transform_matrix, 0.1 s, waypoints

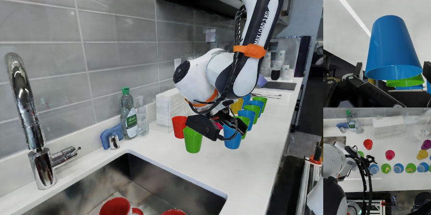R 310 -168 72, -24 -66 -71, 94 -35 0, 88. Camera 103 470 375, 63 -71 -31, -75 -66 -4
matrix: 0.246 0.938 -0.245 0.310 0.664 -0.347 -0.663 -0.168 -0.707 0.001 -0.708 0.072; gripper: 0.088

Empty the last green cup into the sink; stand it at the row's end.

matrix: 0.248 0.939 -0.240 0.310 0.664 -0.345 -0.663 -0.162 -0.705 0.005 -0.709 0.088
